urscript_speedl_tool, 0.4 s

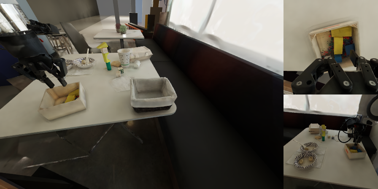R -321 222 280, 4 100 1, 97 -4 23, 42. Camera 329, 2 69 72, 100 -3 0

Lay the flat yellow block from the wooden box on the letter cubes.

speedl(in_tool([0.011, -0.001, 0.097, -0.13, 0.01, -0.01]), a=5)
rq_move(133)
